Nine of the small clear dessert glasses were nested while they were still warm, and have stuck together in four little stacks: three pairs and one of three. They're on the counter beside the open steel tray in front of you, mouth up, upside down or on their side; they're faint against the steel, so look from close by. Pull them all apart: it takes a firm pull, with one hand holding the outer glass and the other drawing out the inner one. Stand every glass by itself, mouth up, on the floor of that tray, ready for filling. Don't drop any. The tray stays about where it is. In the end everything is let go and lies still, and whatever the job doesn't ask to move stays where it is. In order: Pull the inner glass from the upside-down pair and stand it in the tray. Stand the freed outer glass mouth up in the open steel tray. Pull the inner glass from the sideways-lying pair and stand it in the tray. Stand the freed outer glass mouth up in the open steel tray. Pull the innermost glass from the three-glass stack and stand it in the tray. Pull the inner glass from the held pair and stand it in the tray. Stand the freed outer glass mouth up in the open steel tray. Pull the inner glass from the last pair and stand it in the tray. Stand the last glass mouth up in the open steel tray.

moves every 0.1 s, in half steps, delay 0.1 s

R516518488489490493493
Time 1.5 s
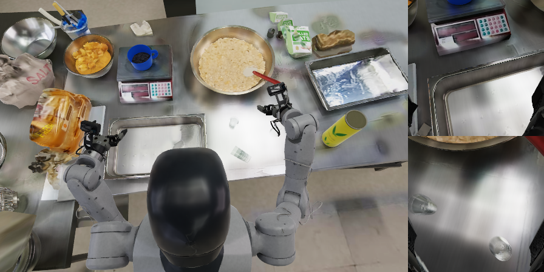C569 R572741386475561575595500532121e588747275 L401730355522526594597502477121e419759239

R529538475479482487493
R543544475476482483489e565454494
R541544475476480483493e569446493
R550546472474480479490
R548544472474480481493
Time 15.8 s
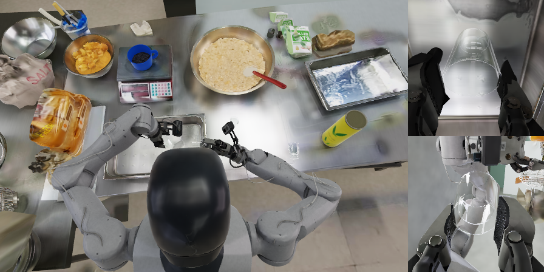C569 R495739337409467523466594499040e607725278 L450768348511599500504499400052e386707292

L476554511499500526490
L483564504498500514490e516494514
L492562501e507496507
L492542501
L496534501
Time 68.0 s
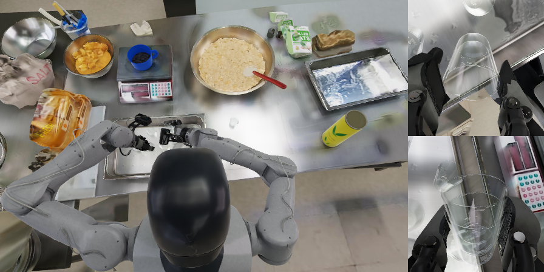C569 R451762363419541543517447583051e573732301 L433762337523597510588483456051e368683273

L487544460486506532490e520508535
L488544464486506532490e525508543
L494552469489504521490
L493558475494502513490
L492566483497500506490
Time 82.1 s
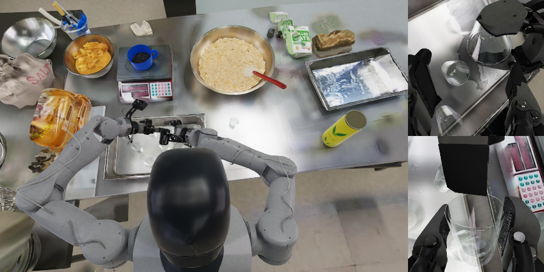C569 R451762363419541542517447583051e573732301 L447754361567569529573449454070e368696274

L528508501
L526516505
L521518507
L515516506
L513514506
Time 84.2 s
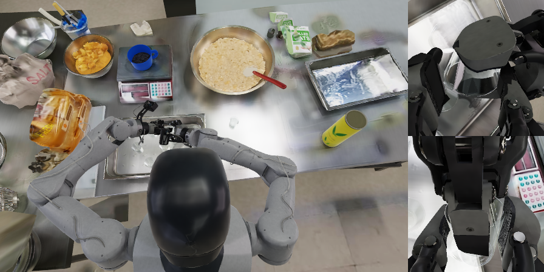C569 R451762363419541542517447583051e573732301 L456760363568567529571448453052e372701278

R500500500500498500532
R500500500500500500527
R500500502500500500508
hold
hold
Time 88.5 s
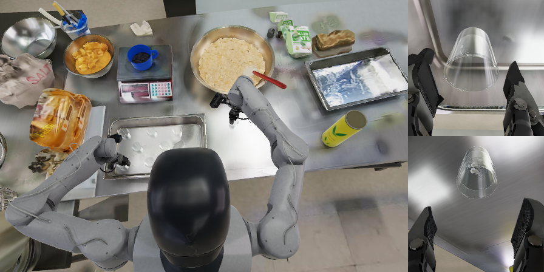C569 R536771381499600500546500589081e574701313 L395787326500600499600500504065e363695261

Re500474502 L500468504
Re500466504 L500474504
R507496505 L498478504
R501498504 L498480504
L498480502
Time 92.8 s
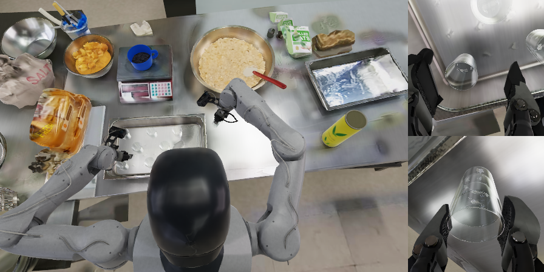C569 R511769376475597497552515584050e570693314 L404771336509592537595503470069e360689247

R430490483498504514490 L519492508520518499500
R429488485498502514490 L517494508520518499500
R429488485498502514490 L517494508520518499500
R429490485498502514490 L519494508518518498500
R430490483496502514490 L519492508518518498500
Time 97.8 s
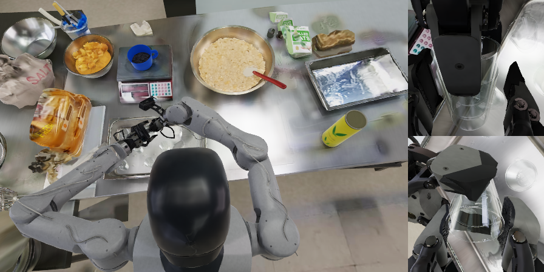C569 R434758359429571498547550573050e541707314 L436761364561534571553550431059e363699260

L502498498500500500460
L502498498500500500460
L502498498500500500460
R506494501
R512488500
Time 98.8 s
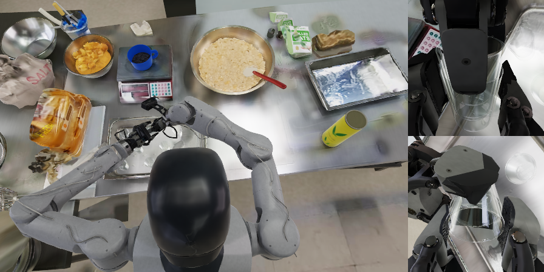C569 R437756358429571498547550573050e546706315 L440759364563532570552550431051e363699261

R523470509 L477516503497496506490
R519476506 L488506500
R514488500
R512490500
R512490500
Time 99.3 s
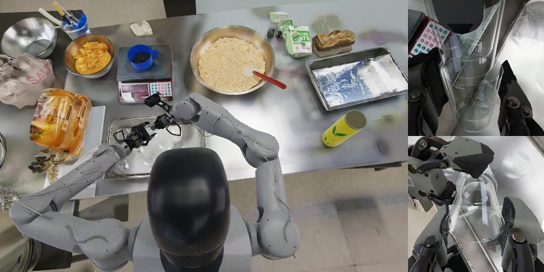C569 R442750360429570498547550573050e550704316 L436761364561535571552550431051e363699260

R512490500
R512488501
R508494501
R504498500
hold
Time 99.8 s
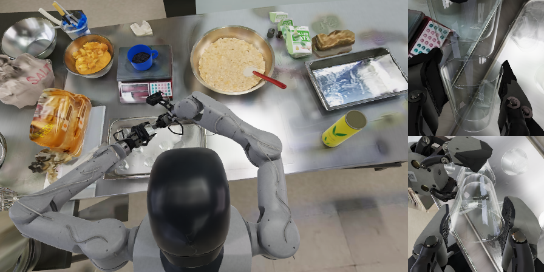C569 R443748360429570498547550573050e553702316 L436761364561535571552550431051e363699260

hold
R521510495501496488490
R542520489505492476490
R552530488506490468490
R554534487506488465490
R554536487506488465490
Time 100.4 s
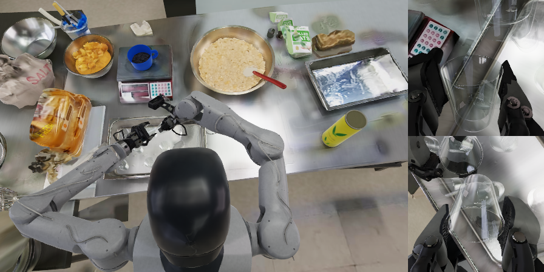C569 R452753358442581496551540577050e553699316 L436761364561535571552550431051e363699260

R552536484506488465490
R552536484506488465490
R550534484508488467490
R552536484508488467490
R554536485506488465490
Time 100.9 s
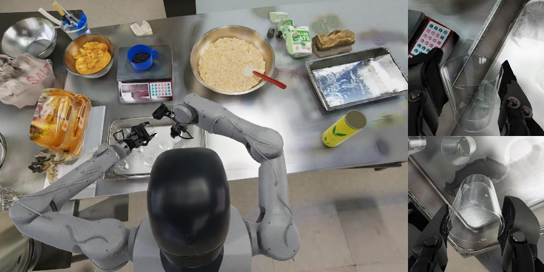C569 R466762354470595497552519583050e551694316 L436761364561535571552550431051e363699260

R550538486506488465490
R544540485506488465490
R534548486503492472490
R525554491502494482490e480494499
R519562494501498490490e486504498
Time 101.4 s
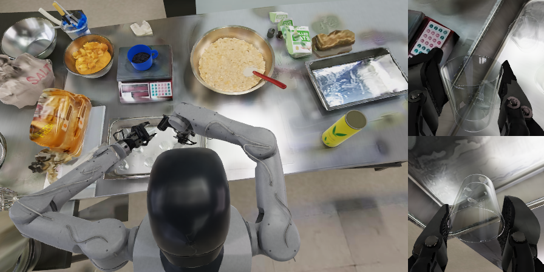C569 R477772350496600499547502588050e547692316 L436761364561535571552550431051e363699260

R512558500
R504540499
R502536496
R500536500
R502534498
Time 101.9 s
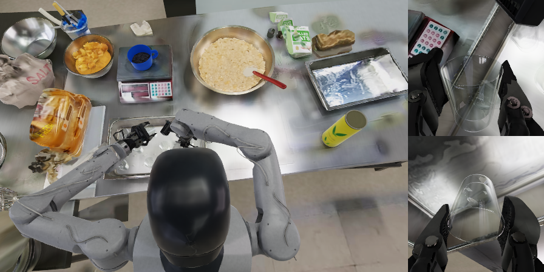C569 R479784351499600500547500588050e545695316 L436761364561535571552550431051e363699260

R500528496e492502499
R500522498e490498499
R502514500
R502512502
R500514500
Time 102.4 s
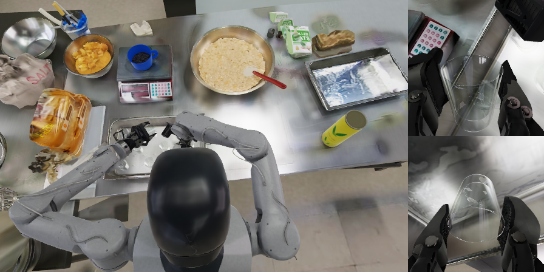C569 R479788350499600500547500588050e543697316 L436761364561534571552550431051e363699260

R500518498
R500518498
R502512498500498500517
R502506498500498500517
R502504500500500500514
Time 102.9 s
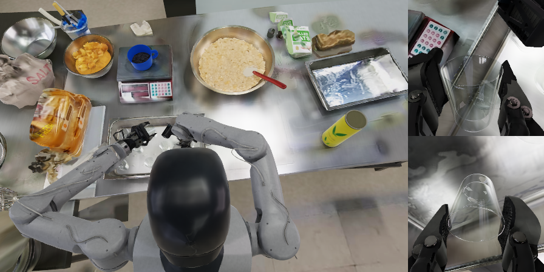C569 R479791350499600500547500589063e543698316 L436761364561534571552550431051e363699260

R502504500
R502504500
hold
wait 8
R500454500
R500410500
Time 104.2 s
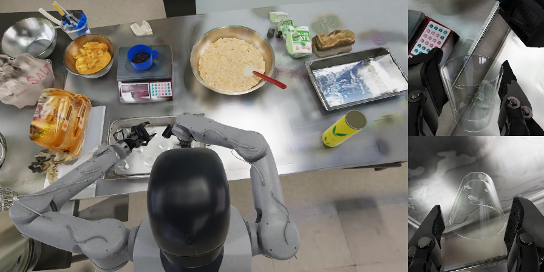C569 R479791350500600500546501589065e543698316 L436761364561534571552550431051e363699260

R475404509500504512500
R456426515499506524500
R448448514496510530500
R446456513496510532500
R444458513496510532500
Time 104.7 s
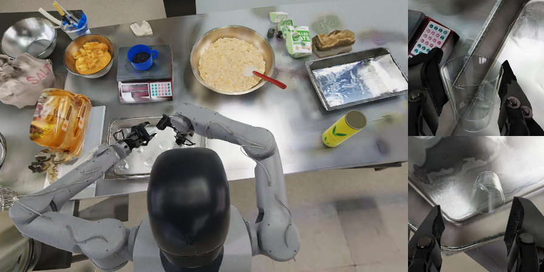C569 R471773352484599498550510586065e547692316 L436761364561534571552550431051e363699260

R444462511494512533500
R444462513494512533500
R446462513494510532500
R444460511494510532505
R444460511494510533505
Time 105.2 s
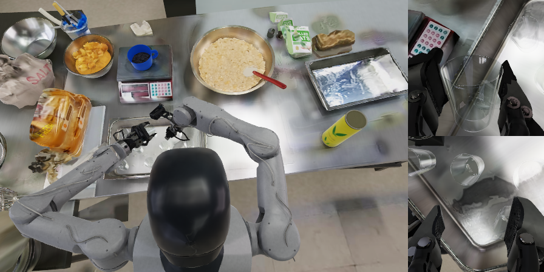C569 R455762355453588497552530580067e550695316 L436761364561534571552550431051e363699260

R444462513494510533500
R444462513494512532500
R442470509494510530500
R445482505495506526500e484536496
R464492501496504516500e486530496
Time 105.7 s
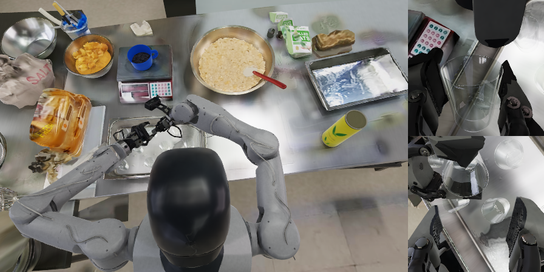C569 R442755359433574499549545575070e549700316 L436761364561534571552550431051e363699260

R472506497497502508500
R474514497
R474516495
R480514496
R484512498
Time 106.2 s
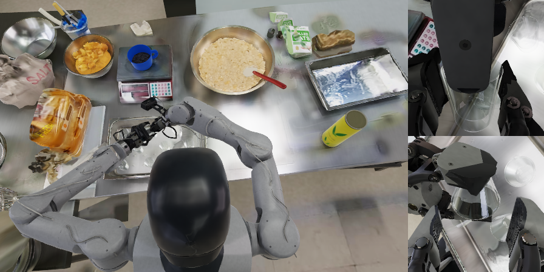C569 R436757359429570499547549573070e545704315 L436761364561534571552550431051e363699260

R486510498
R486510496
R486510496
R486510496
R492506497500500500460
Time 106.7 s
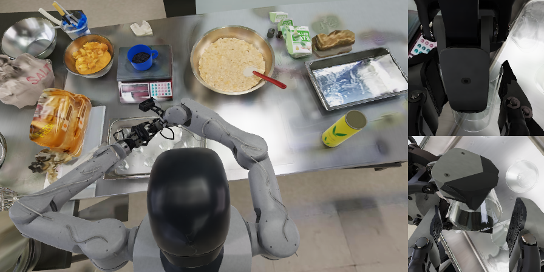C569 R432760359429570499547549573070e541705315 L436761364561534571552550431051e363699260

R496502498500500500460
R498500498500500500460
R498500498500500500460
R498500500500500500460
R498500498500500500460
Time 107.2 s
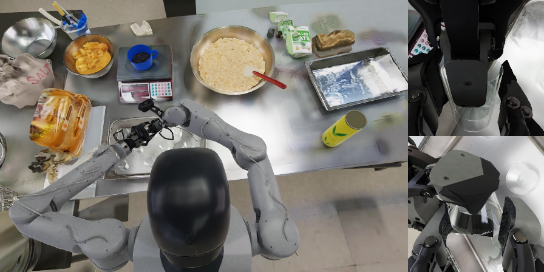C569 R432760359429570499547549573051e540706314 L436761364561534571552550431051e363699260

hold
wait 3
L500500500500500498532
L500500500500500500532
L500502500498500500527
L500504500498500500509
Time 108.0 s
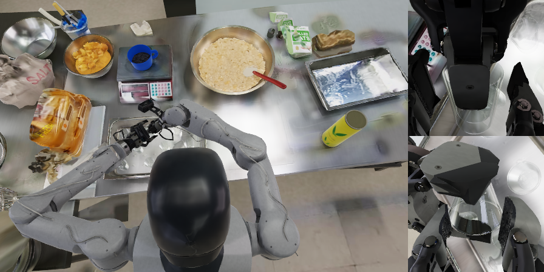C569 R432760359429570499547549573051e541706314 L437761364562534571552550431080e363698260

hold
hold
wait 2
R519492492499502492490 L480490479
R538486483498504486490 L461480459
R548492470499506478490 L452476450
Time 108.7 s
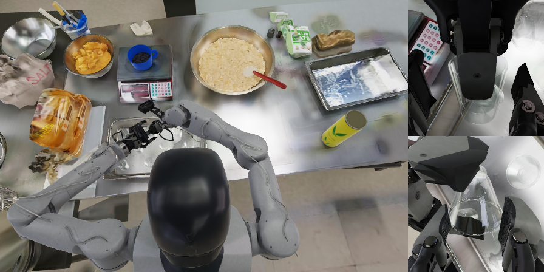C569 R435760356433574499551547572051e542704315 L433759360562534571552550431082e362697257

R551508460498510468490 L454476446
R546514451496508465490 L474486467
R544512451496508465490 L491496491
R544514453498508466490
R542514451498508466490
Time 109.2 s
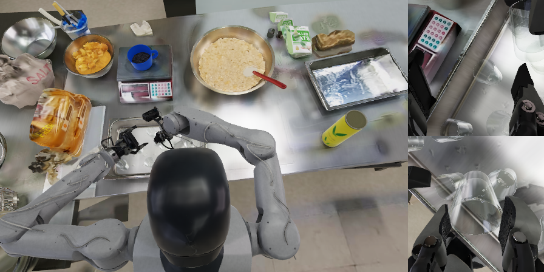C569 R448763345459591502571530564051e546697316 L427756354561534571552550431082e360692248

R543514449496508465490e486482500
R542514451496508465490e482482498
R538516452498510468490
R538518454498508466490
R531530462498506471490
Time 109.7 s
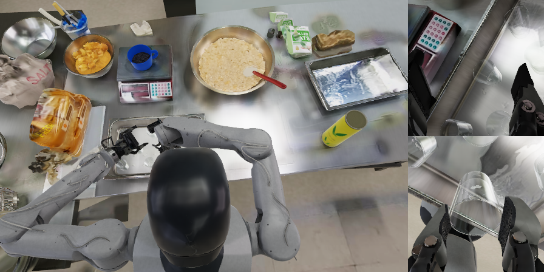C569 R459768334487599501582510556051e543693316 L427756354561534571552550431082e360692248

R524540471499504478490
R516554482500502488490
R507560491
R505544495e494514499
R502534496e492508499
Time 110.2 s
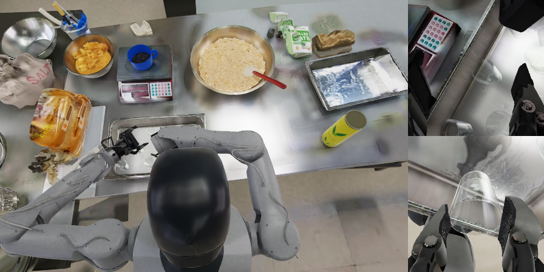C569 R463780328499600500584500553051e538695315 L427756354561534571552550431082e360692248

R502530502
R500530500
R500528498
R500522498
R500514500
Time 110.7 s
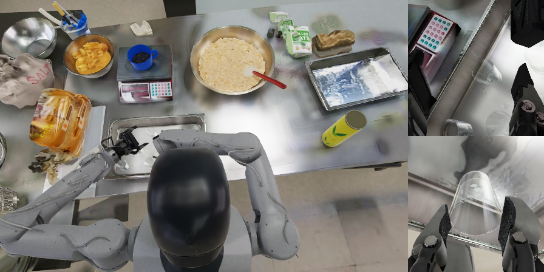C569 R463786329500600501584500554051e537698315 L427756354561534571552550431082e360692248

R498512500
R498514500
R500516498
R500516500
R500510500500500500515e494494499
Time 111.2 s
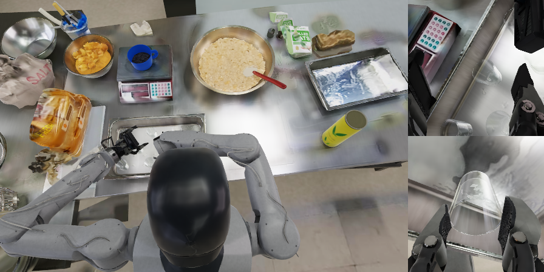C569 R463789329500600501584500554051e536700314 L427756354561534571552550431082e360692248

R500504500500500500515e494492499
R502502500500498500513
hold
hold
hold
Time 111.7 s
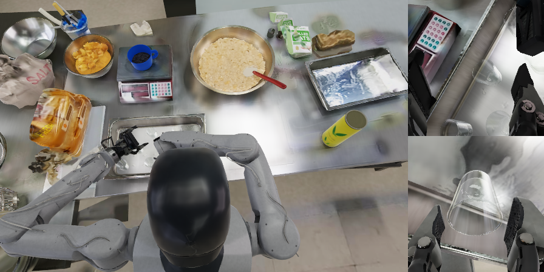C569 R463790328499600500584500554065e536697314 L427756354561534571552550431082e360692248

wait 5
R500452502
R500404502
R495376505502502500516
R497376506502500500516
R498426504502500500510
R498474504
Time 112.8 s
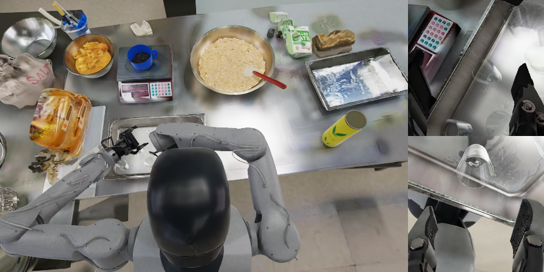C569 R463766329500600501584500554081e538686315 L427756354561534571552550431082e360692248

hold
hold
hold
hold
hold
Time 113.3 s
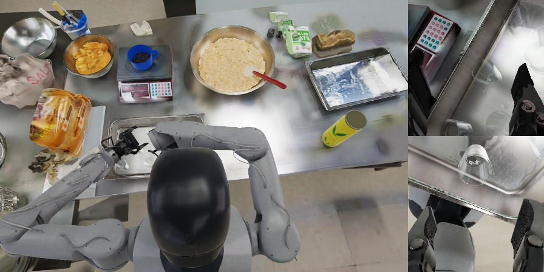C569 R463766329500600501584500554081e538684315 L427756354561534571552550431082e360692248

hold
hold
hold
hold
hold
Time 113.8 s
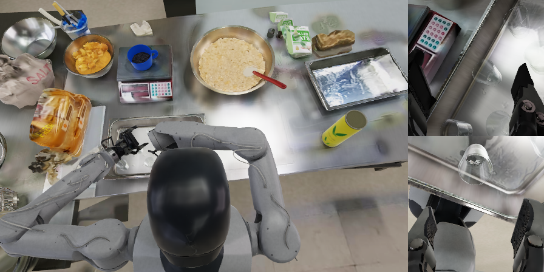C569 R463766329500600501584500554081e538684315 L427756354561534571552550431082e360692248

hold
hold
hold
hold
hold
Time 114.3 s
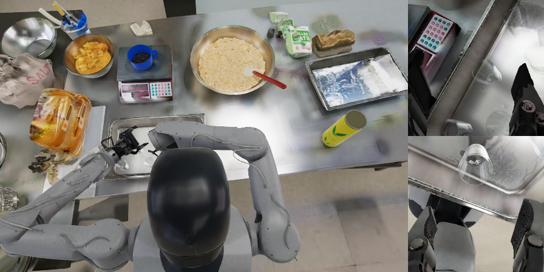C569 R463766329500600501584500554081e538684315 L427756354561534571552550431082e360692248

done
